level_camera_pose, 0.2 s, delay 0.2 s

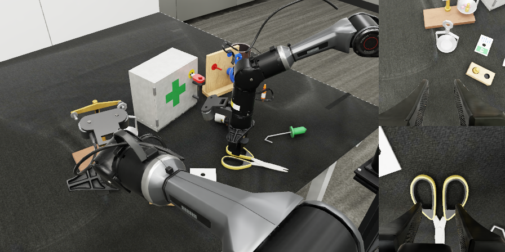R 127 631 681, -1 100 0, 34 0 94, 44. L -146 484 441, -26 77 58, 91 0 40, 31. Camera 685, 0 64 77, 100 1 0
R532658420499600500534500594044 L464621360474577558591500540031

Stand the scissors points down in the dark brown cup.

R530663420497600500534501594045 L464621360474577558591500540032
